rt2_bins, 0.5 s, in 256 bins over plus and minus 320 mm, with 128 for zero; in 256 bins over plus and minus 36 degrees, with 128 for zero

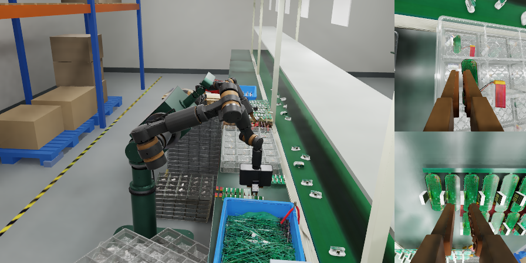R 582 -165 45, 0 21 -98, -100 -3 -1, 12. L 586 534 171, 52 -13 -85, 6 -98 18, 3. Base. Camera 511 -1614 865, -12 93 -34, 99 13 0

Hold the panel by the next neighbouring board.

0 128 127 121 128 130 128 215 128 129 115 129 127 129 255 128 128 128
